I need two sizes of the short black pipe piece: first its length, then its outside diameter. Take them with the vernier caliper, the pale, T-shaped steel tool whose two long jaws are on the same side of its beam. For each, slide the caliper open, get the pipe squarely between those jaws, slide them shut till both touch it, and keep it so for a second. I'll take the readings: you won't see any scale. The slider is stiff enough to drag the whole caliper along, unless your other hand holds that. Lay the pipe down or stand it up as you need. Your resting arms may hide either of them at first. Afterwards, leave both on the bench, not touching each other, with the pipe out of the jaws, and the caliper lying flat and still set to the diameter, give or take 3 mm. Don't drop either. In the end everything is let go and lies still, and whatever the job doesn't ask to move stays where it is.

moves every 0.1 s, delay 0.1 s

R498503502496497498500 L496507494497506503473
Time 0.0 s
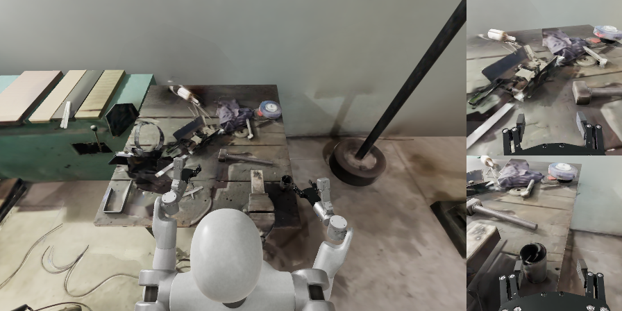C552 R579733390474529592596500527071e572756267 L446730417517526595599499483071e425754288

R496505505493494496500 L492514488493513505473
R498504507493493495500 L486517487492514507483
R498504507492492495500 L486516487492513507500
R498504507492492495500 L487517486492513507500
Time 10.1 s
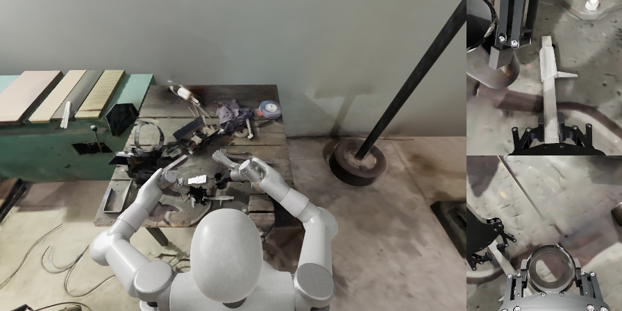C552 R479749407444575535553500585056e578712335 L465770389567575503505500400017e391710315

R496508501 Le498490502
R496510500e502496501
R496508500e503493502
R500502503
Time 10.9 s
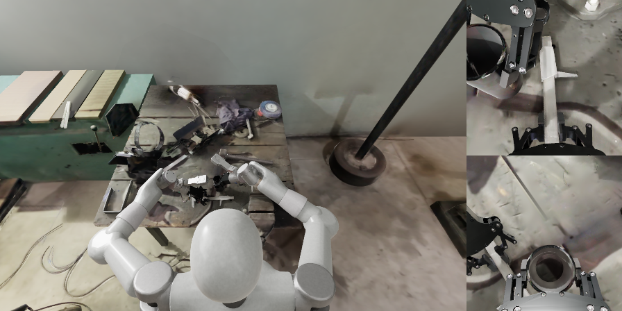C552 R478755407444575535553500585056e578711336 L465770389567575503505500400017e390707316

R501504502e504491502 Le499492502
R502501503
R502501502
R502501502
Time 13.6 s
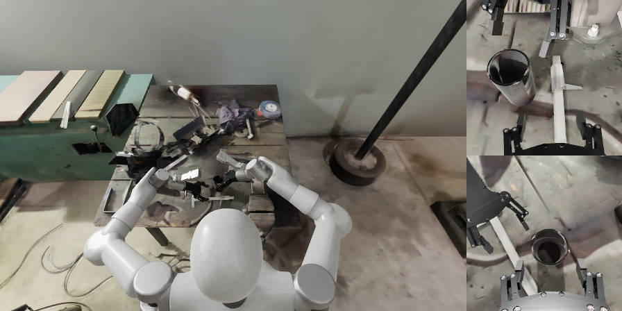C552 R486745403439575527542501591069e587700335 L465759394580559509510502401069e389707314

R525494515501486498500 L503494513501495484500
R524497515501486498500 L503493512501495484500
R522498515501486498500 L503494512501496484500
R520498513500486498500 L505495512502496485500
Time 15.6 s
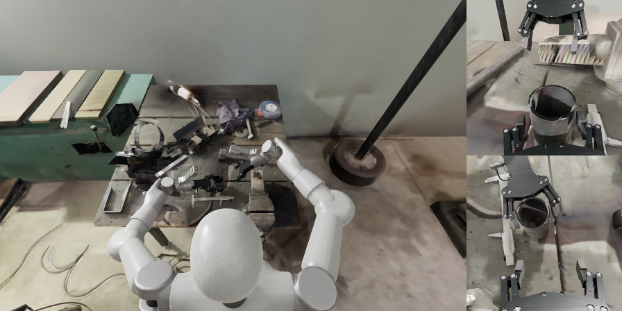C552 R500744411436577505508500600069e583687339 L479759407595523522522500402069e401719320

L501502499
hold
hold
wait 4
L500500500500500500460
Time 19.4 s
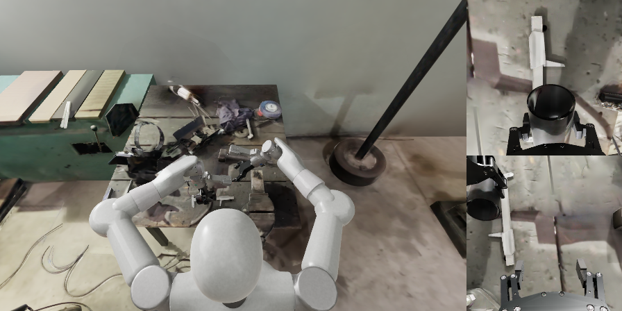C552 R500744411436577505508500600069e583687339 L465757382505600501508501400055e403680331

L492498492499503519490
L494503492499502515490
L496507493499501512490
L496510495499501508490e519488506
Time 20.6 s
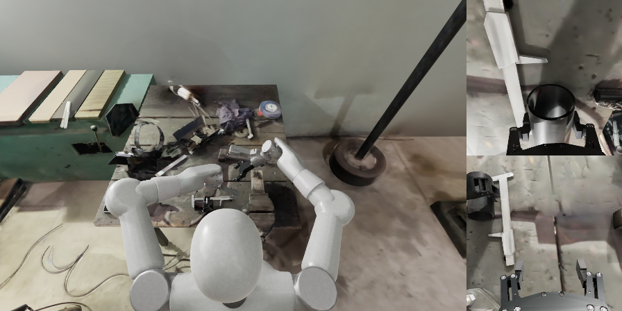C552 R500744411436577505508500600069e583687339 L461766377477597499505500400055e419667337

L500503500
L500503500e503497500
L500503499e503497500
L500502499
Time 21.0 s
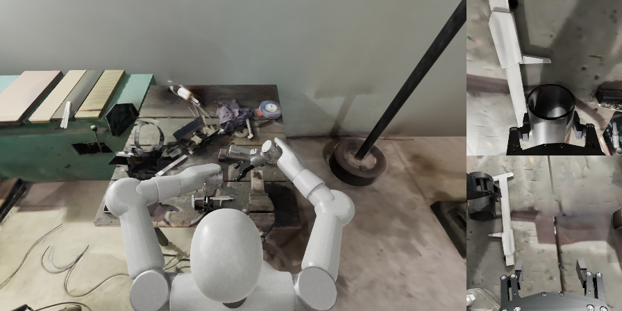C552 R500744411436577505508500600069e583687339 L461766378477597499506501400055e419667338

L500502499
L500503499
L500503499
L500502499
R500500500500500500478 L500501499499501500516
R500500500500500500478 L500500499499501500516
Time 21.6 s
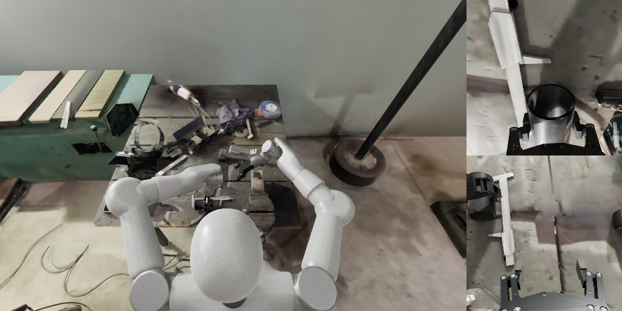C552 R500744411436577505508500600062e583687339 L462766378477597499505500400056e419666337

R500500500500500500486 L492487499500500500513
L485474499
L482473501501499496500e484474483
L484479501501499493500e480479481
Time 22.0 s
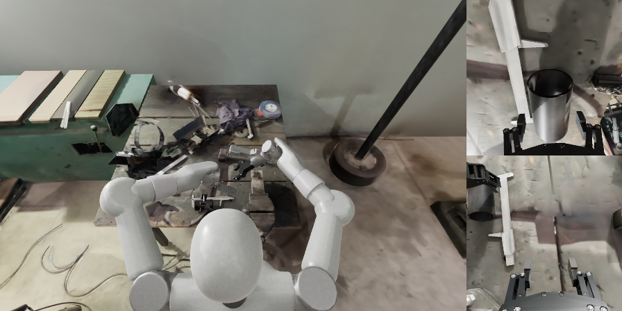C552 R500744411436577505508500600048e583687339 L457759377480598499505500400069e414662333

L484486503501499489500
L488494502501498485500
R492508490500498499500 L490498501501497485500
R485516479500495497500 L492500500501498486500
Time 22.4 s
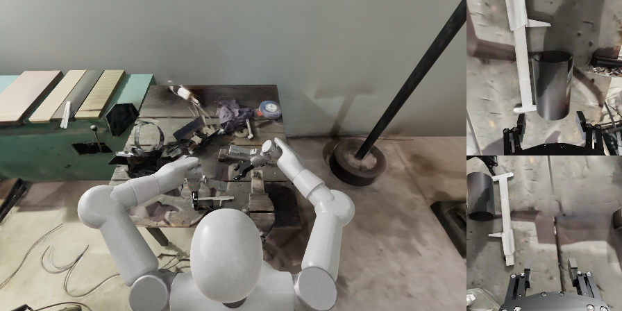C552 R499744410436577505507500600048e583687339 L452755378495600501506501400069e404660326

R484519476500495497500 L493501500500499487500
R484518477500495497500 L494501500500499487500
R484520475499495497500 L494500501500498487500
R484519476499496497500 L493500501500498488500
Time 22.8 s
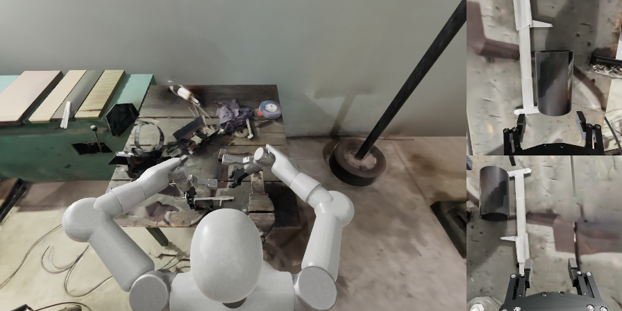C552 R492752400440580500499499600048e583689339 L449756379517599502508501400069e393665318

R484521476499495497500 L492500502501498486500
R484524477500495498500 L491500502501498484500
R489518484500497499500 L492501501500498489500
R494518489 L493503503500498488500
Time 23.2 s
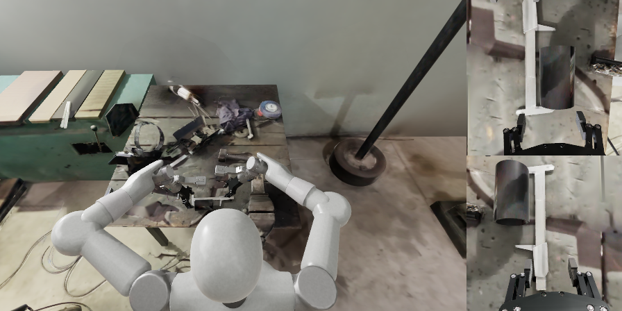C552 R486760392442581497493499600048e581692339 L446756380535594504510501400069e386671312

R495522493500499499500 L494504505501498483500
R497517493 L492504503500497490500e490516489
R498512497 L494507506501497490500
R500512501 L497508509502498485500
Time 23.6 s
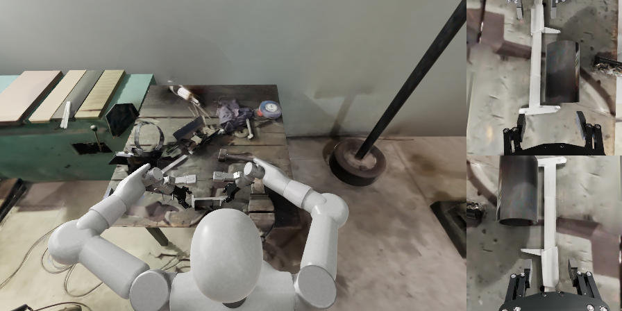C552 R485765390443582496492499600048e581695339 L445757382552585507511501401069e382676308

R500511499 L492510507500497490500
R500507499 L495508506500498493500
R500505500 L498506507501499492500
R500505500 L497506505500499493500
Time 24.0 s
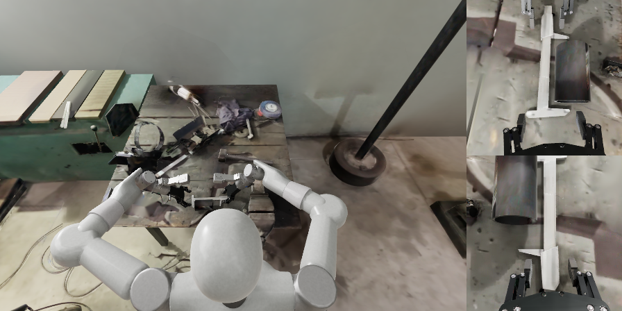C552 R485769390443582496492499600048e580696339 L442761385563577510515501401069e381681308

R500504500 L498505504500499494500
R500503500 L499504504500499495500
R500503500 L499504504500499495500
R500503500 L500502502500500497500
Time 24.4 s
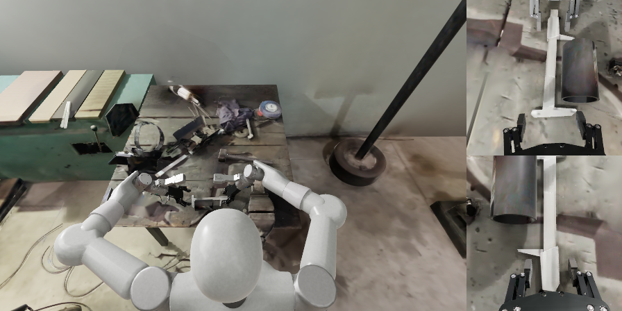C552 R485770390443582496492499600048e580697339 L442763387569571512516500401069e382683309

R500504500
R500505500
R500504500
R500503500
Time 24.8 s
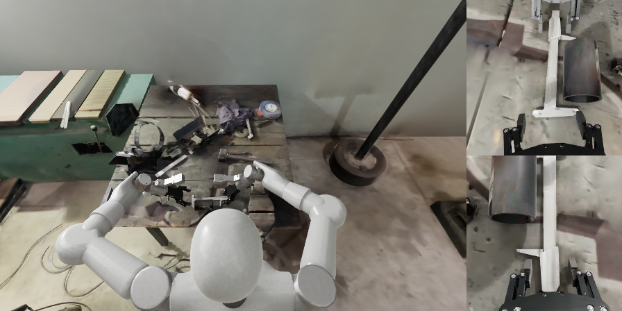C552 R485770390443582496492499600048e580697339 L441763387569571511516500401069e382684309

R501503499
R501503499
R501503499
R501503499
R501503499
R501503499
R501500499499500500460 L500504500500500500460
R501498499499500500460 L500507500500500500460
R501498500500500499464 L500509500500499500460
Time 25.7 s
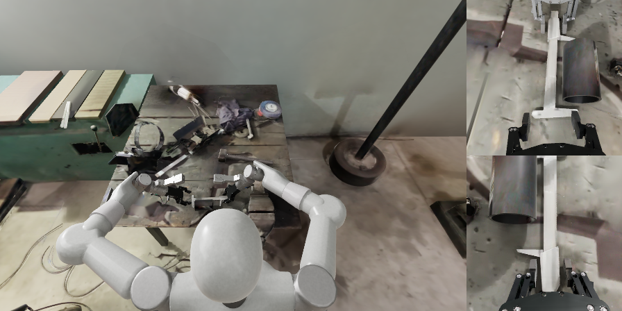C552 R485770390443582496492500600030e580697339 L442764387570571511515500401047e382684310

R500499500500500500477 L500510500500499500470
R499499500500500500477 L499509499500500500482
R499500500500500500477 L499508500500500500493
L499506500
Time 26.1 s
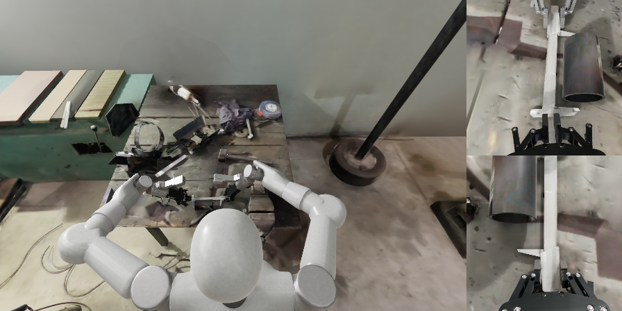C552 R485770390443582496492500600024e579697339 L442767387570571511516500401006e383686310

L500505500
L500505500
L499505500
R499499500 L499503500
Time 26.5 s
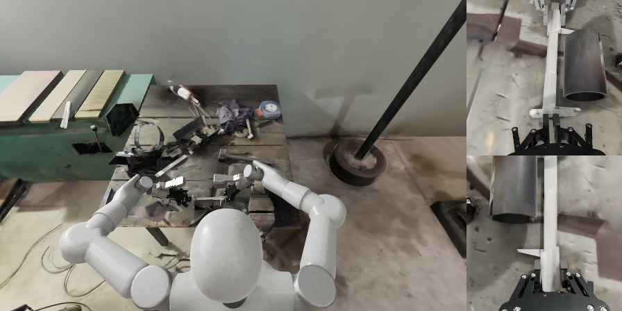C552 R485770390443582496492500600024e579697339 L442769387570571511516500401006e383686311

R497498500
R493498500
R489498500
R487499500
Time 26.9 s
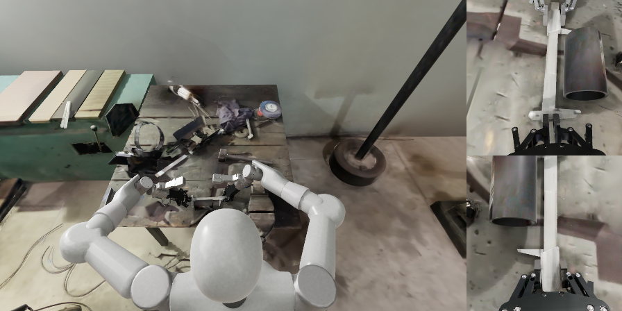C552 R483770390443582496492500600024e578697340 L442769387570571511516500401006e383686311

R486499499
R486499499
R486499499
R487499499
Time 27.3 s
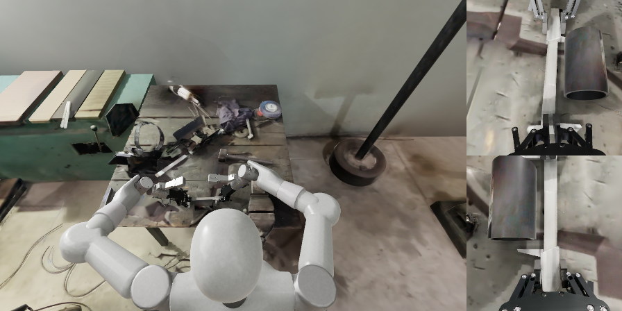C552 R478770390443582496492500600024e574697341 L442769387570571512516500401005e383686311

R488499499
R492499499
R492500499
R491500499
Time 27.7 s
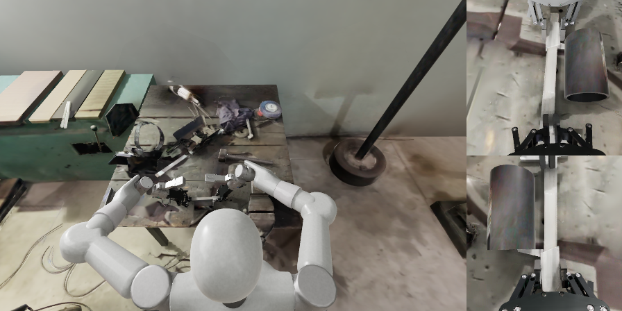C552 R475770390443582496492500600024e572697341 L442769387570571512516500401005e383686311

R492499498
R492499498
R491499498
R491499498
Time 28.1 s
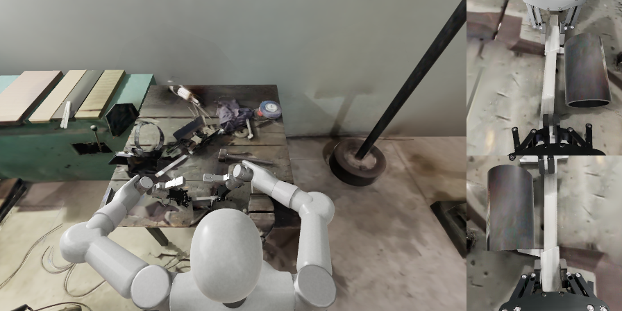C552 R473770390444583496493500600024e570698342 L442769387570571512516500401005e383686311

R492499498
R494499498
R496499498
R497499498
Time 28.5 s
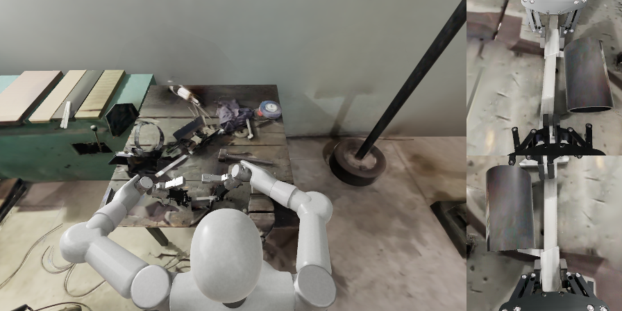C552 R471770390444582496493500600024e569698342 L442769387570571512516500401005e383686311

R497499498
R497499498
R497499498
R497500498
R497500498
R497499498
R498499498
R498499498
R498499499
R498500499
R498500499
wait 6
L500496500
L500492500
R505500500500499500490 L497493500500499500500
R511500502500498500490 L494495500501497500500
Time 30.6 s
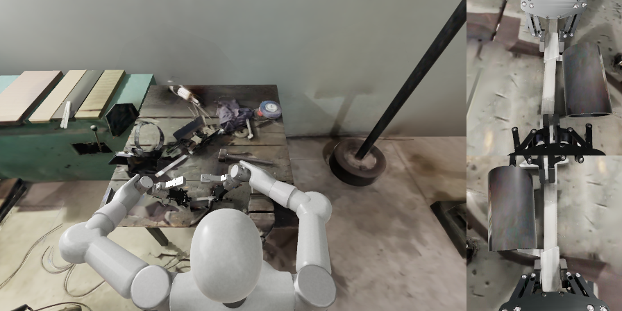C552 R470769389443582495491500600024e568698342 L442768387569571511516500401005e383686310

R516501504501498499490 L494497499501497500500
R517501506501498499490 L494497500501497499500
R517500505500498499490 L494497500501497499500
R516501505501498499490 L494497500500497500500
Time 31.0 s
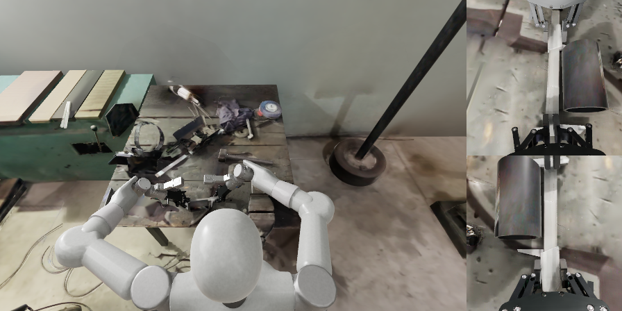C552 R474769389443581491486501599024e570697342 L439768385569571514520500402005e381685308

R512501505 L496497501
R508501505 L498500502
R505501503 L499503502
R505501503 L499503502
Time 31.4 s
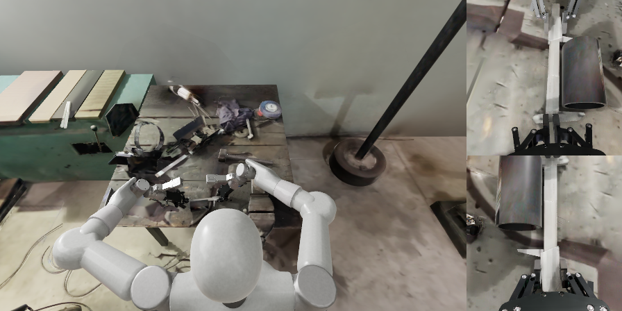C552 R476769389443581491485500599024e571697342 L438769385568571514521499402005e380685307

R505501503 L499503502
R505501504 L499503503
R504501503 L500502503
R503501502 L500501503
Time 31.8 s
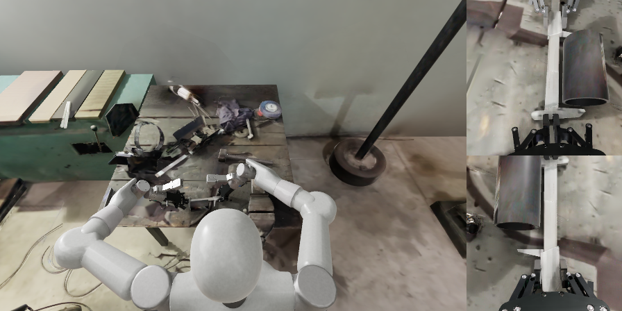C552 R477769390443582492485500599024e572697341 L438770385568571514521499402005e381686307

R502500501 L500501502
hold
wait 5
R498500500500502500490
R497500500500503500490
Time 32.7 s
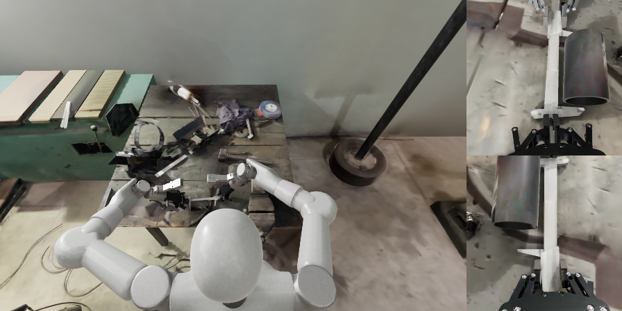C552 R477770390444582493487499599024e572697341 L438771385569571515521500402004e381686307

R492500498
R488500498
R485499497
R485499498
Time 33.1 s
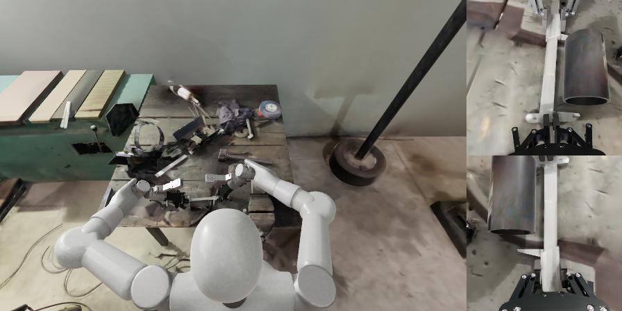C552 R475770390444582494488499599024e570697342 L438771385569571515521500402004e381686307

R485499498
R486499498
R490499498
R491499498
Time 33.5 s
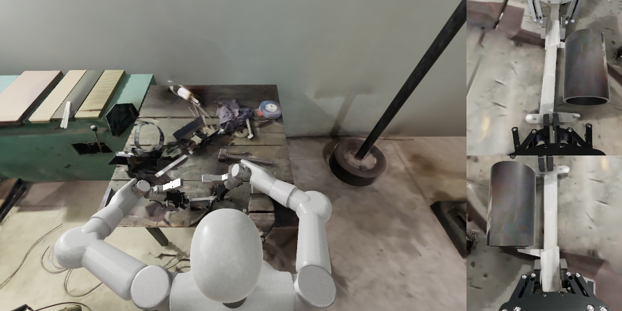C552 R471770390444583494488499599024e568697342 L438771385569571515521500402004e381686307

R490499498
R491499498
R492499498
R491499498
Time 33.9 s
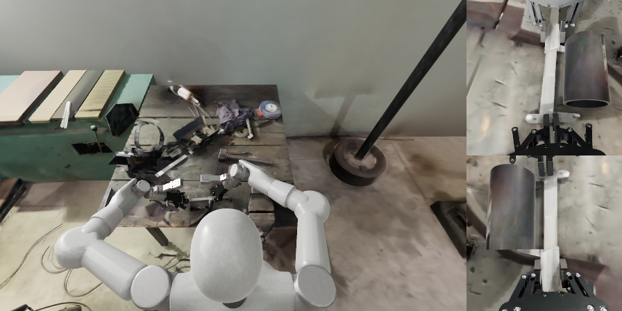C552 R469770390444583494488499599024e566697342 L438771385569571515521500402004e381686307

R491499498
R491499498
R493499498
R494499498
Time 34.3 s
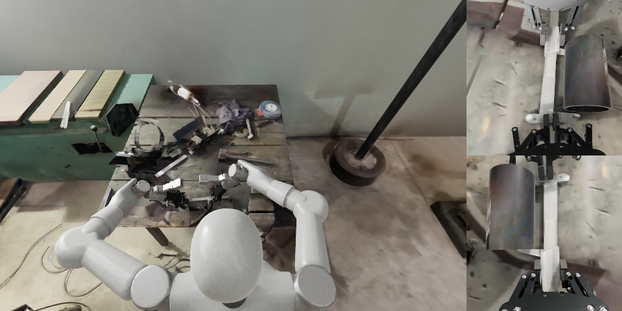C552 R468770390444583494488499599024e565698343 L438771385569571515521500402004e381686307

R495499498
R495499498
R495499498
R495499498
R495499498
R495499498
R495499498
R495499498
R495499498
R495499498
R495498498
R495498498
R495499498
R495499498
R495499498
R495499498
R495499498
R495498498
R494498497
R492498495
R492498495
R493498496
R493498496
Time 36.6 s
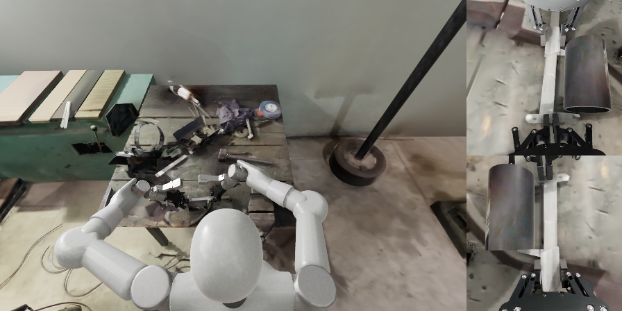C552 R468770390444583495489499599024e565698343 L438771386569571515522500402004e381686307

R493498495
R493498495
R493498496
R493498496
R493498495
R493498495
R493498496
R493498495
R493498495
R493498496
R493498495
R493498495
R493498495
R493498495
R493498495
R493498495
R493498495
R496498498499499501525 L500500500500500500540
R499499500499499501525 L500500500500500500540
R503490502500499501520 L497493497500500501540
R509482504500501500505 L491486497499500503536
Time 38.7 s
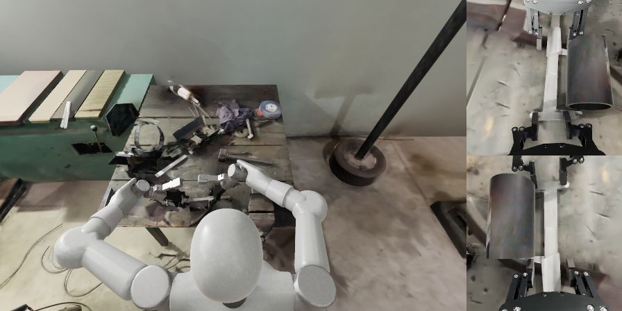C552 R467769390443582493488500599047e565697343 L438770385568572515521500402046e381685307

R515478511500502501500 L491479499499501506524
R519480517500503502500 L496476501500501509511
R523482523500505503500 L501475500499502512500
R524484525500506503500 L504476499498503515500
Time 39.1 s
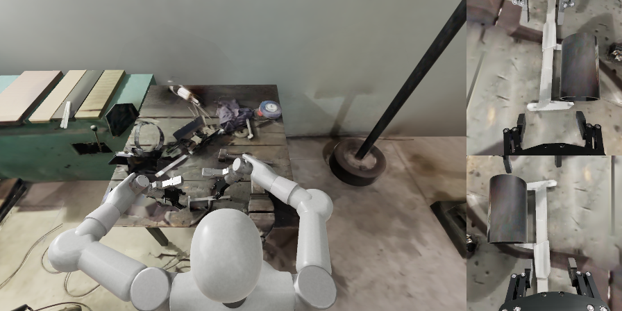C552 R474760395441580495492500600047e569694342 L435763383557581511520499402069e380681305

R517490517500504501500 L506482501500502509500
R517490516500503501500 L508485500500502508500
R521488521500504503500 L506487498499502513500
R520490520500505502500e507502498 L509487499500503510500
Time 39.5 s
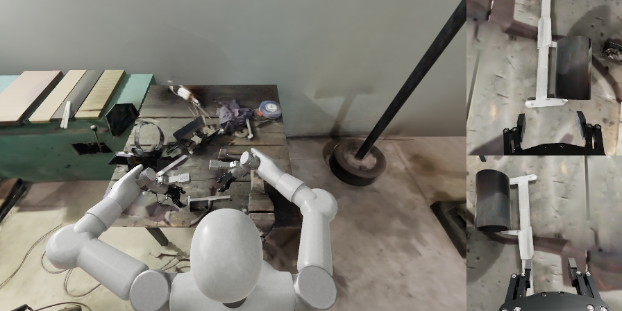C552 R481755403438579499498500600047e572692342 L437757382542591507517500402069e382676307

R520490519500504502500 L510491498499502510500
R521489520500504503500 L510494497498501514500
R519492519500505502500 L512493498499502510500
R509496509 L513495497499503511500
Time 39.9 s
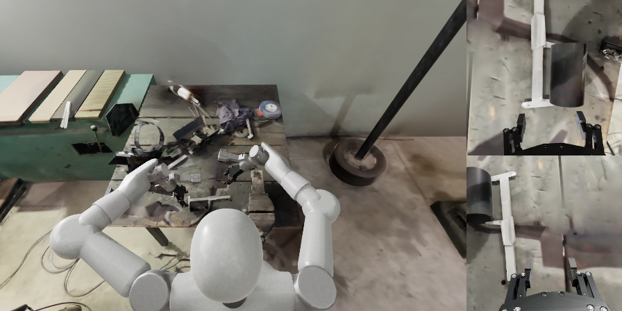C552 R489751411436577503504500600047e574692342 L441755381527596504515500401069e387670313

R502499501 L515497495499502516500
L520495494499503517500
L519496495499503517500
L518497495498503517500
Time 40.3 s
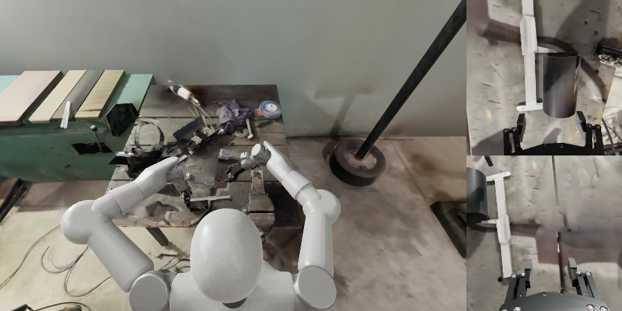C552 R489751411436577503504500600047e574692341 L446755379505600501513501401069e395665320

L518498494498503517500
L515503497499502514500
L512509498499502511500
L507514498499501506500
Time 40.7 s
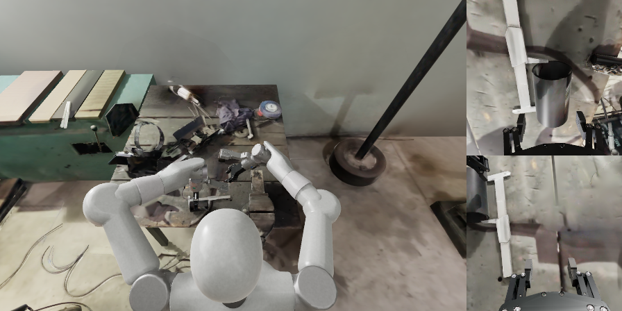C552 R489751411436577503504500600047e574692341 L452757377480598498510500400069e410660330

L504515499499501503500e514500507
L502512500e511499505
L501506502
L501505502
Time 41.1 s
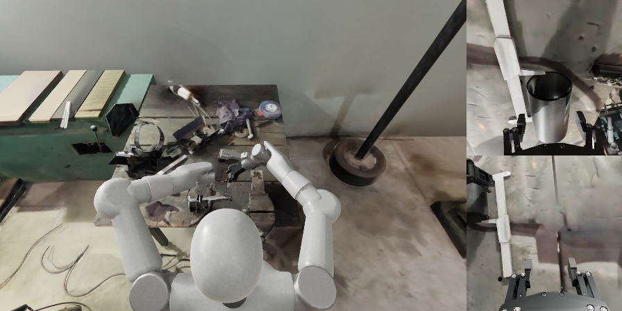C552 R489751411436577503504500600047e574692341 L453762376477597498509500400069e415661334

Re499494501 L502506501
Re499494501 L502506500
R502500502 L502506501
L502505501
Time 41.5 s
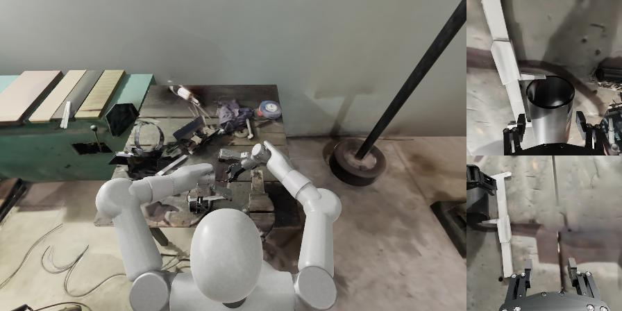C552 R489751411436577503504499600047e574691342 L453765376477597498509500400069e415662334

L502505501
L502503501
L502501501
L502499502e503495500
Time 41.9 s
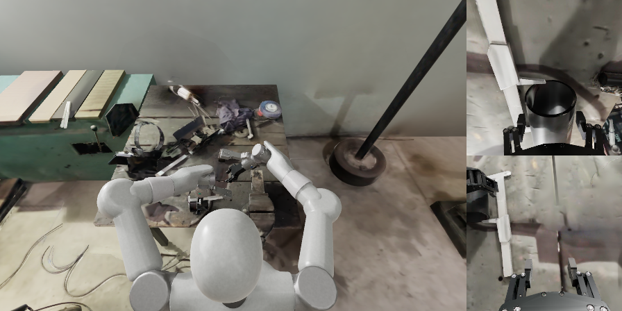C552 R489751411436577503504500600047e574691342 L453767376477597498509500400069e415663335

L502498502e503495500
L501497503
L501498502
hold
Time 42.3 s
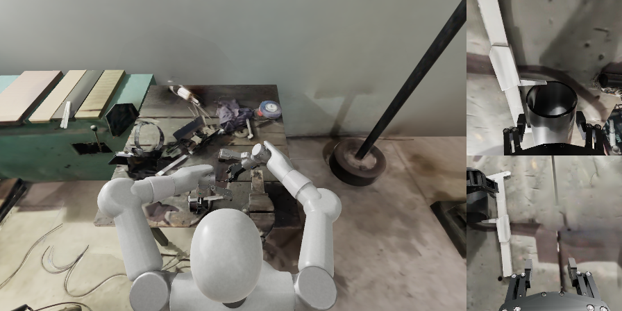C552 R489751411436577503504500600047e574691342 L454766376477597498509500400069e416663335

hold
hold
hold
hold
L500500500500500500460
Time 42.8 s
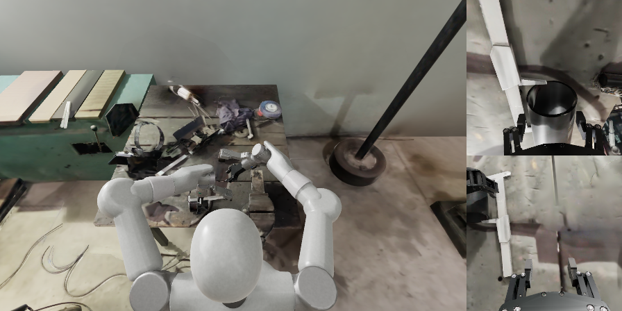C552 R489751411436577503504500600047e574691342 L454766376477597498509500400069e416663335

L500500500501500500460
L500500500501500500460
L500500500500500500460
L500500501500500500460
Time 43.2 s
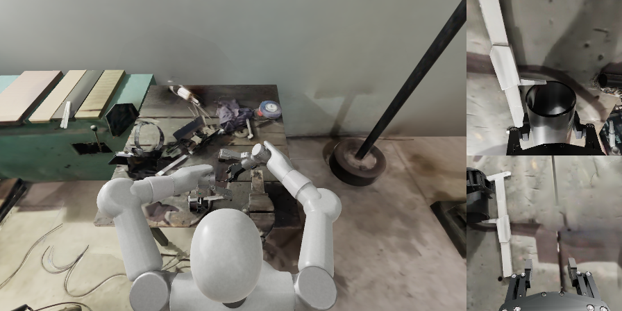C552 R489751411436577503504500600047e574691342 L454766376478597498509500400055e416662335

L500500501500500500460
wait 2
L500495500
L500489500500500498490
L501487500501500493490
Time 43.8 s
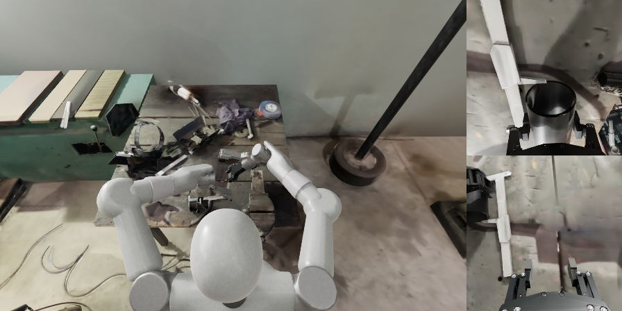C552 R489751411436577503504500600047e574691342 L454765376478598498509500400055e414662333

L501489501501500489490
L501492501501499485490
L501493501502499482490
L501493500502500481490
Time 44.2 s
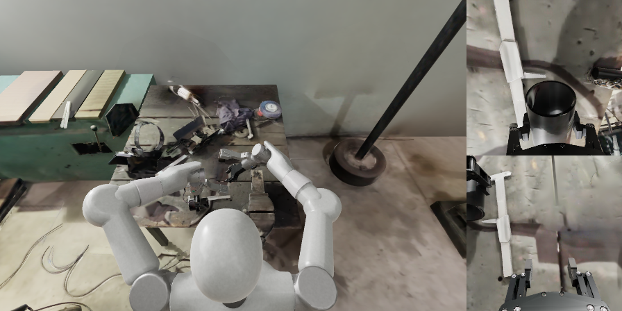C552 R489751411436577503504500600047e574691342 L454761377499600500509500400055e403663327

L501493499501500481490
L501494500501499481490
L501494500501499481490
L501494500501500481490
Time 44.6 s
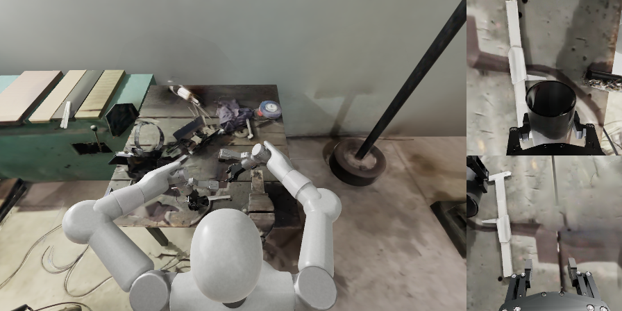C552 R489751411436577503504500600047e574691342 L454759377526597502508500400055e391668318

L501494500501500482490
L500494500501499482490
L500495500501499481490e483521480
L499497501501499481490e485522482
